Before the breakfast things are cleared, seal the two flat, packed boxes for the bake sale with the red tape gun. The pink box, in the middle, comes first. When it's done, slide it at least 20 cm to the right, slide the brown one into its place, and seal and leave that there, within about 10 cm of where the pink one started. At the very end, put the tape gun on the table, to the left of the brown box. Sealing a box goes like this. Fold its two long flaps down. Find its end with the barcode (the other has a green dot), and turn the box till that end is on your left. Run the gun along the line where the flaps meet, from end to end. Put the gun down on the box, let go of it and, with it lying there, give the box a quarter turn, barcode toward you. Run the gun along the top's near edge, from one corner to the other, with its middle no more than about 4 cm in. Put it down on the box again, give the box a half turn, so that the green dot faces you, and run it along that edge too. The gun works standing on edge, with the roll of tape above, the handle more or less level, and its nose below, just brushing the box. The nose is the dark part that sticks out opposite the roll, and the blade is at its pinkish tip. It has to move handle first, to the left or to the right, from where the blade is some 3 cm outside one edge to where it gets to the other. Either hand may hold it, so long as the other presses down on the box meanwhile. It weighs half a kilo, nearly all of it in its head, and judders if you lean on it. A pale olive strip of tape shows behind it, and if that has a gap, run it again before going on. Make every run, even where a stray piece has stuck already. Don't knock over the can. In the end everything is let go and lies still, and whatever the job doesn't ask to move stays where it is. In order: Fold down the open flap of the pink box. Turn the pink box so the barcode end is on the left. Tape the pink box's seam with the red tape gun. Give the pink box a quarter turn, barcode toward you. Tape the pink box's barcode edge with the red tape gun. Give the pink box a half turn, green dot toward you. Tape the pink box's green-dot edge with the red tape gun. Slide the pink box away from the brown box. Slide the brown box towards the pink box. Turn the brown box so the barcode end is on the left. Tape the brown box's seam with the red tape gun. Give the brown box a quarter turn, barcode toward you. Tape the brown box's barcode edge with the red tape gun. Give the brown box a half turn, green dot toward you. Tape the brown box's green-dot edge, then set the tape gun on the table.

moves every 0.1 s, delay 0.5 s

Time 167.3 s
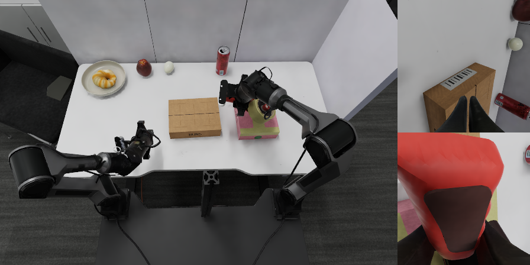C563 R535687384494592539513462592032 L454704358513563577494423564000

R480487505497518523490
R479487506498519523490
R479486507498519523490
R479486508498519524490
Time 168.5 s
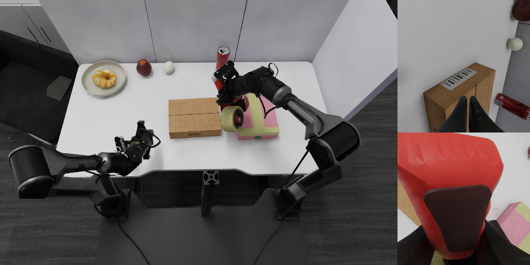C563 R520679384465585540571497570032 L454704358513563577494423564000

R478489507497519527490
R479489508496520527490
R480489509496520527490
R482490510496521528490
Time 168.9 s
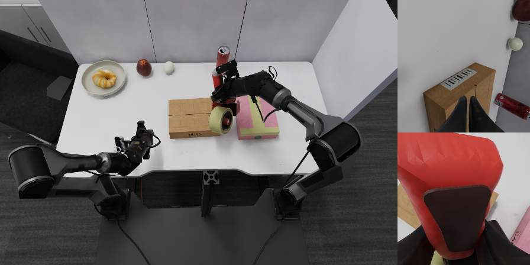C563 R515678385456579543581514557032 L454704358513563577494423564000

R483491511495521528490
R483492511495521527490
R484493512494521527490
R484496513493522527490
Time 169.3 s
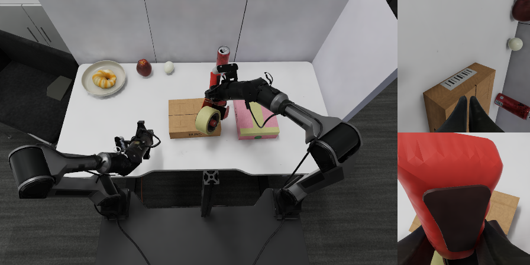C563 R509678385448571548584533542032 L454704358513563577494423564000

R486497514493522527490
R486498514493522527490
R487498515493522527490
R488498515492523527490
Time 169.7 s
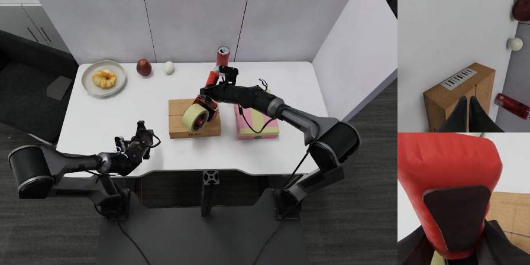C563 R504677385443562554581552527032 L454704358513563577494423564000

R489499515492523527490
R490499514492522526490
R491500514492523527490
R491502514492523527490
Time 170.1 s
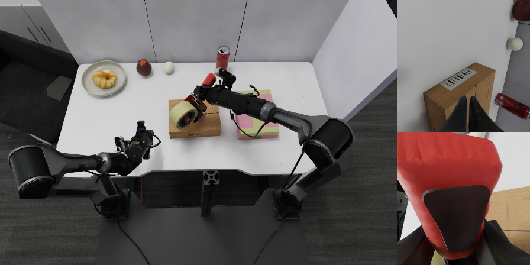C563 R498679386440555559572569509032 L454704358513563577494423564000

R492503513493523527490
R493504512493523526490 L509503505498500501500
R493504512493523526490 L518507509496501503500
R495504511494523526490 L528511514495501503500
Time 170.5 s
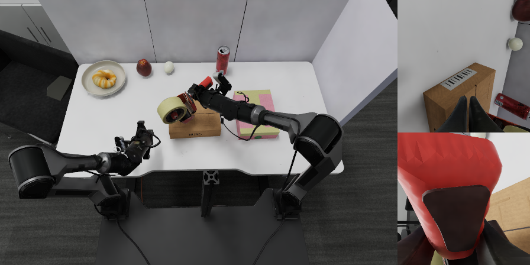C563 R493682387441548564557582491032 L454704358513563577494423564000

R496503511495522526490 L534516516493501504500
R499497511498519522490 L528514512494501503500
R502499511500515518490 L529514513495501502500
R504501511501513514490 L529515513495501503500
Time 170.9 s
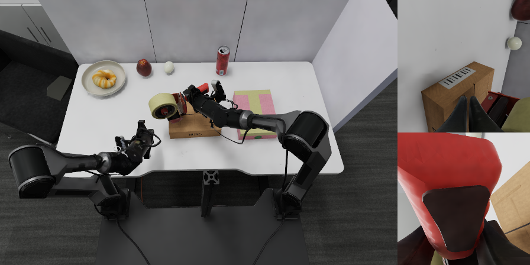C563 R487687388444544570538589475032 L455703359513563577494423564000

R505502511501511512490 L529515512495501503500
R505498510502509510490 L520511507496501502500
R505493509503508509490 L512516502497501501500
R506489509504507508490 L507519500
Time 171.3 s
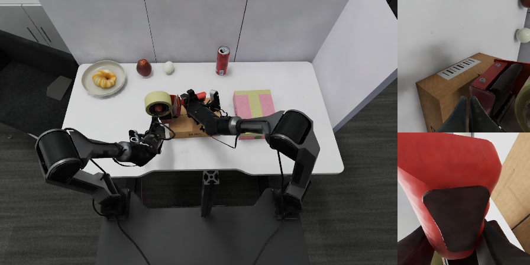C563 R484693388448541575519591463032 L465707364510567573498426568000

R506487509504507508490 L507520500
R506487509504507507490 L507517500
R507488508504507507490 L505514500
R506489508504506506490 L503513499
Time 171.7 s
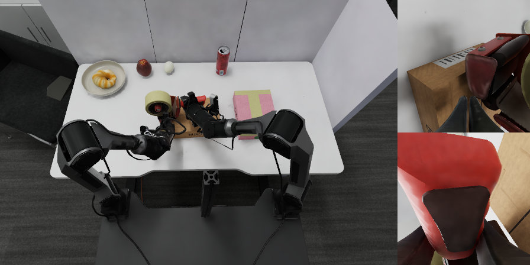C563 R484697388450541576512591460032 L472710369508570571500429570000

R505492506502505505490 L502513499
R503495504501503503490 L501513499
R502498502 L499513498
L498513497
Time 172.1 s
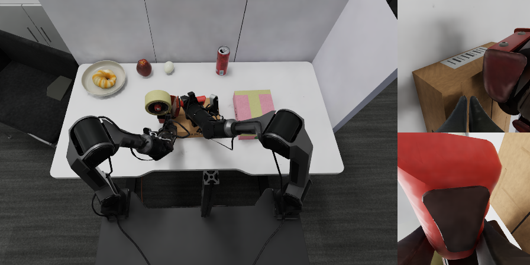C563 R484696389450539578510591461032 L473715369508570571499429571000

L497513496497501502500
L497513495496501502500
L496513494496501502500
L496513494496501502500
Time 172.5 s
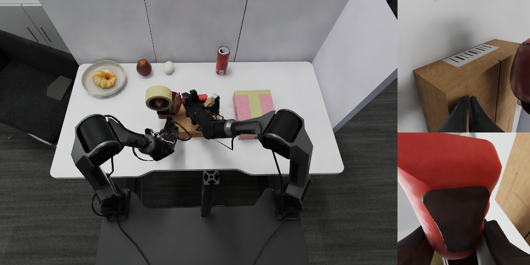C563 R485694390452535581504593463032 L475717370509570571499428570000

L497513494496501502500
L497512494496501502500
L497511494496501502500
L497511494496500502500
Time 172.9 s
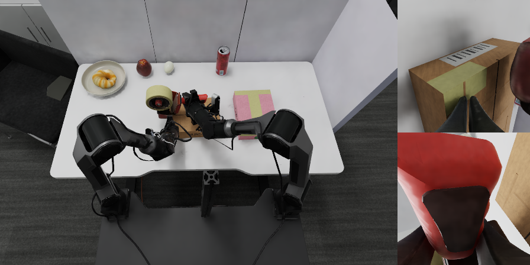C563 R485694390452535581504593463032 L475717370510568572498427569000

L497511494496500502500
L497511494496500502500
L497511495496500502500
L496511495496500502500
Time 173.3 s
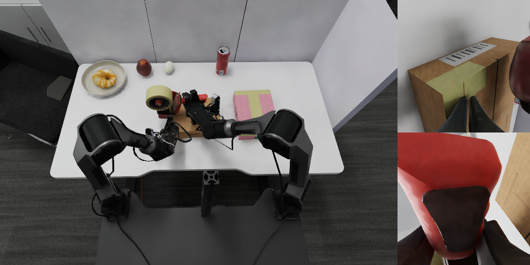C563 R485694390452535581504593463032 L475717370510568573500427568000

L496511495496500502500
L497511495496500502500
L497511494496501502500
L497511494496501502500
R500506500 L497511494496500502500
R500513500501500499490 L497511494496500502500
R500519499 L497511494496500502500
R500522499 L497511495496500502500
R499521498 L497511495496500502500
R499519498 L497511495496500502500
R505511499 L497511495496500502500
R511507500 L497511495496500502500
R518507499 L497511495496500502500
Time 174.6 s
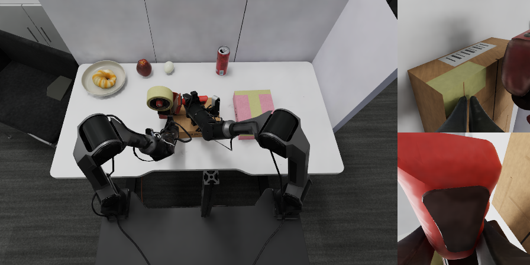C563 R486697391453534582503593463032 L475717370510568573500427568000

R525508500500498497490 L497511495496500502500
R533508501500499496490 L497511494496500502500
R537508501500499496490 L497511494496500502500
R539508501500499496490 L497511495496500502500
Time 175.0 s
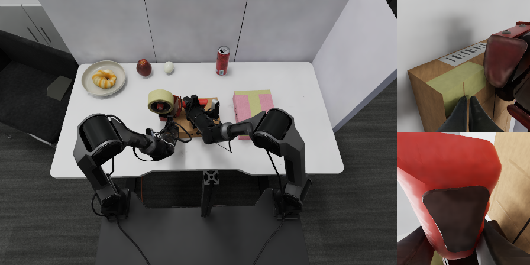C563 R486701391453533582501593463032 L475717370510568573500427568000

R539508501500499496490 L496511495496500502500
R539508500500498496490 L497511495496500502500
R539508500499498496490 L497511495496500502500
R539508499499498496490 L497511494496500501500
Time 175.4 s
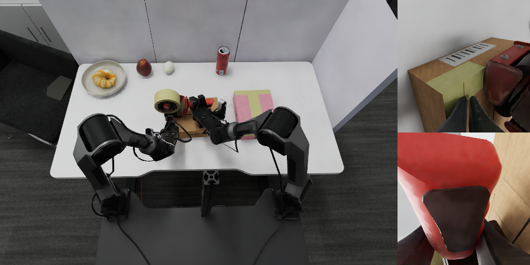C563 R493701391452532582501593464032 L475717370510568573500427568000

R539508499499499496490 L497511494496500502500
R539508499499499496490 L497511495496500502500
R539508499499499496490 L497511495496500502500
R539508498499499497490 L497511495496500501500
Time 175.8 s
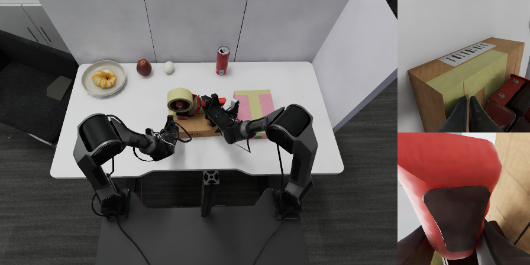C563 R505701393452532582501593464032 L475717370510568573500427568000

R539508498499499497490 L497511494496500501500
R538508498499499497490 L497511494496500502500
R538508498499499497490 L497511494496500502500
R538508497499499497490 L497511494496500502500
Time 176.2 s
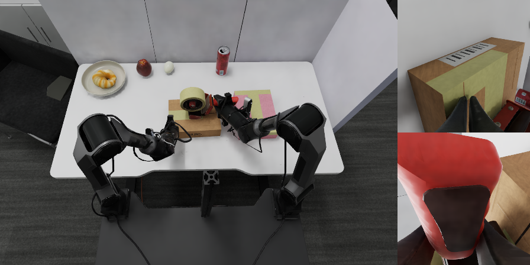C563 R518701394453532582501593464032 L475717370510568573500427568000

R538508497499499497490 L497511495496500502500
R537508497499499497490 L496511495496500502500
R536508496498499497490 L497511495496500502500
R532508496498499497490 L497511495496500502500
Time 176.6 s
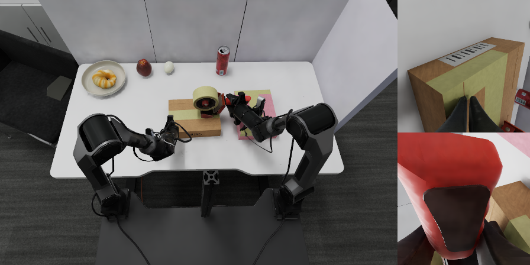C563 R530701395453532582501593464032 L475717370510568573500427568000

R527507495498499498490 L497511494496500502500
R521498495 L497511494496500501500
R517490496 L497511495496500501500
R512481496 L497511495496500502500
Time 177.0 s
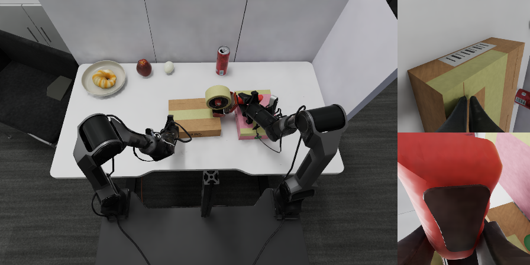C563 R542701396453532582502594465032 L475717370510568573500427568000

R509475497499501500490 L497511494496500502500
R506483498 L497511494496500502500
R505493499 L497511495496500502500
R504502500 L496511495496500502500
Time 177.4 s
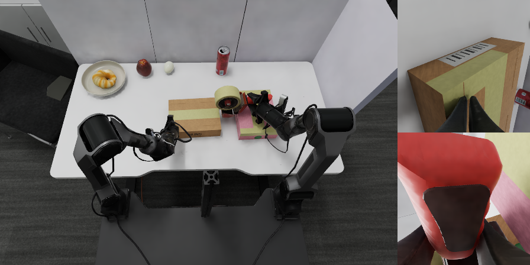C563 R551701396452533582504593465032 L475717370510568573500427568000

R504504500 L497511495496500502500
R504504500 L497511494496500502500
R504503501 L497511494496501502500
R503503501 L497511495496500502500
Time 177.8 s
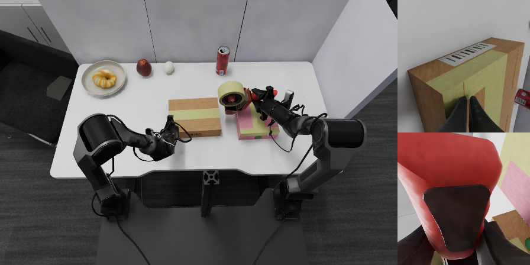C563 R552693396452532582504594465032 L475717370510568573500427568000

R503502500 L497511495496500501500
R502502500 L497511494496500501500
L497511494496500502500
L497511494496500502500
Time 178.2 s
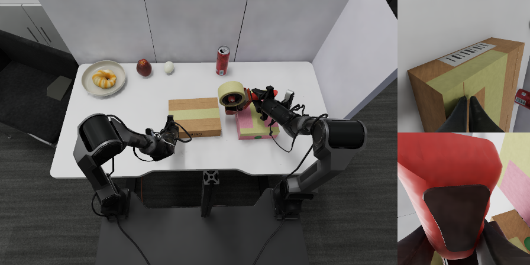C563 R553693395452533581504593465032 L475717370510568573500427568000

L497511494496500502500
L497511495496500502500
R495494498503498493490 L496506495496500502500
R490487497506496486490 L496502495496500502500
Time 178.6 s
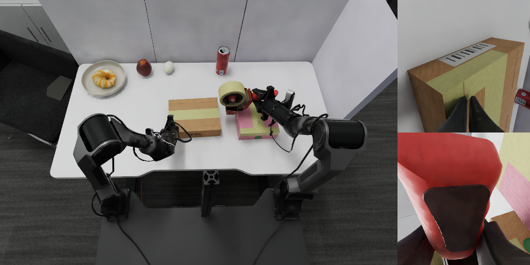C563 R553693396453533582504593464032 L475717370510568573500427568000

R486481495509494480490 L497497495496500501500
R482478495510492478490 L497492495496499500500
R481477496510491478490 L498485497497499499500
R481477496510492478490 L500478499
R481478496510492478490 L503474508501501497500
R481479495510491478490 L505473515501502495500
R481481495509491478490 L505476523501504493500
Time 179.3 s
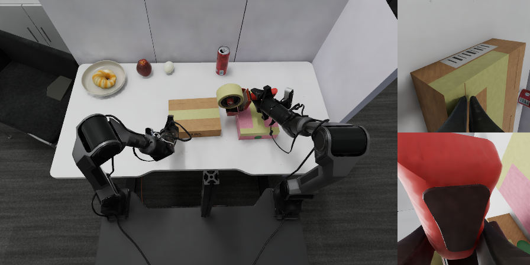C563 R551691394455536582519593469032 L475717370509570571503429570000

R480481495508491477490 L505479527502505492500
R480482495508491477490 L503481529502506491500
R481483494508490477490 L503481530502508492500
R482484494507490478490 L502480531501508492500
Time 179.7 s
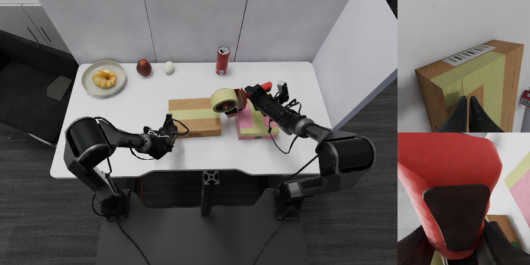C563 R545685392455539580543588482032 L474713369509573568502431573000

R483484494507489477490 L501480530500508492500
R484485494507489477490 L500480529500509493500
R484486494507488477490 L500480528500509494500
R485487493507488477490 L500481527499509494500
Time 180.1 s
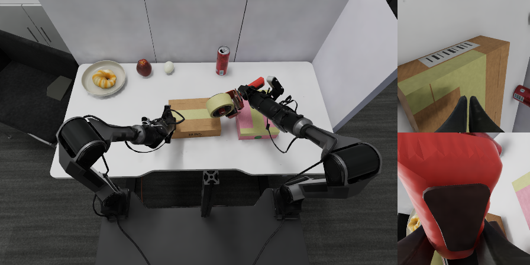C563 R539681390456544579565576494032 L474710376517573566502433574000

R486488493506487476490 L500482526498508495500
R487488493507486475490 L500483524497509496500
R487489493507486475490 L500483523496508497500
R487491492506486476490 L499484522495507497500
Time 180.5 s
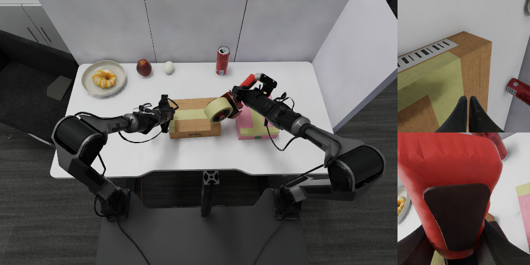C563 R534678388458550576581559507032 L473707385528573562502435576000

R488492492505486477490 L499485520495507498500
R489494493505484476490 L499486519495507498500
R489497493504484475490 L498487518495507498500
R488500493503484475490 L498488517495506498500
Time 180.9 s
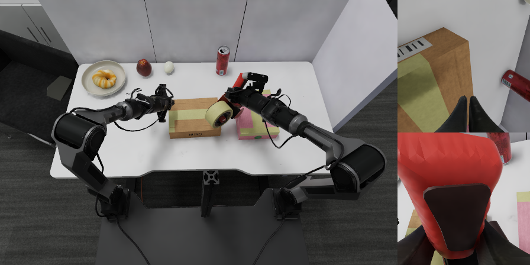C563 R529676386459556572590538521032 L473703393538574556506438578000

R488503493503484475490 L497489516495506499500
R489504493504483475490 L497490515494506500500
R489505493504482475490 L497492514494506500500
R489507494503482475490 L496493512494506500500
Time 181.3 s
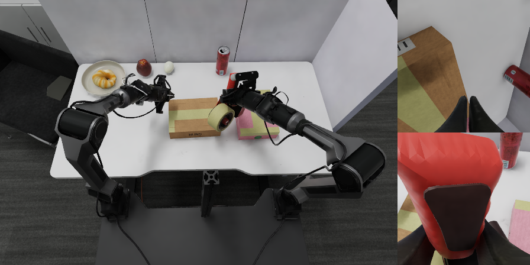C563 R525673383461561569591518536032 L472701399544577546511444582000

R489508494503482475490 L496494512494506500500
R489509495503481475490 L496495511494505501500
R490510495504481475490 L496496511494505502500
R490511496504480475490 L496498510494505502500
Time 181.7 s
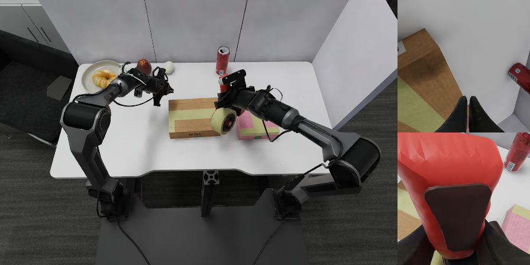C563 R520674381463568564586498551032 L472700404548580536517451586000

R490512496504480475490 L496499510494504502500
R491513497504480474490 L496501509494504502500
R491513498504480474490 L496502508494503503500
R491514499505479474490 L495503507494503503500
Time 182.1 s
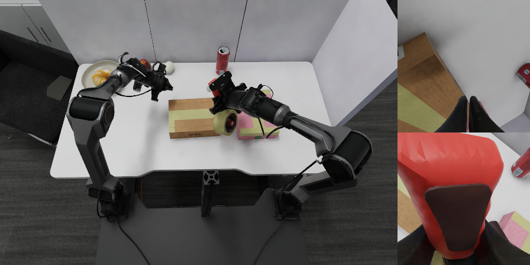C563 R515676379467574559573481565032 L471701407549583525523459588000

R492514500505478474490 L495504506494502504500
R492513500506478474490 L495503504495501503500
R493513500506478473490 L495502503496501503500
R493513500506478473490 L497498503
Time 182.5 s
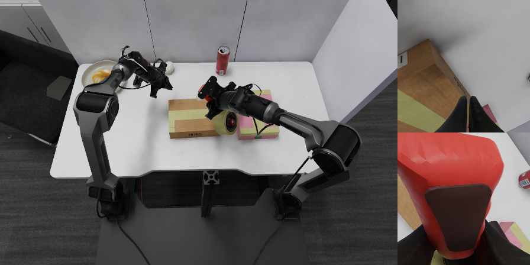C563 R510680377470579554555468577032 L470703409548586515529468590000

R493513501506478473490 L498494504
R494513501506477473490 L499492505
R494513502507477474490 L499491505
R495513502507477473490 L499491504
